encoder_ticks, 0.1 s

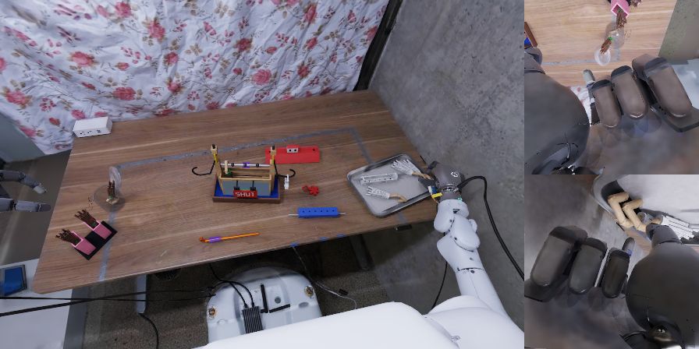R joints -79 -36 24 -88 -40 -10 -4, 479 -675 57, 52 -14 -84, -41 82 -39, 21, tips -44 -140 235, -43 -170 238, -20 -140 138, -1 -141 133, 16 -150 128. L joints 124 65 -89 -119 -13 17 -53, 392 460 382, -7 -35 -94, 81 53 -26, 57, tips -91 130 214, -93 202 219, -43 153 124, -25 150 119, -9 162 112. Camera 41 38 878, 56 -10 -83, -18 -98 0
1152,1641,2316,1052,1597,1929,2003,21,-44,-140,235,-43,-170,238,-20,-140,138,-1,-141,133,16,-150,128,3459,2792,1041,696,1905,2243,1449,57,-91,130,214,-93,202,219,-43,153,124,-25,150,119,-9,162,112

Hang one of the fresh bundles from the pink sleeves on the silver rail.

1152,1641,2317,1049,1597,1927,2006,30,-45,-137,236,-44,-173,240,-20,-140,138,-1,-141,133,16,-150,128,3479,2829,1080,712,1943,2251,1489,54,-90,131,214,-92,201,219,-43,153,124,-25,150,119,-9,162,112
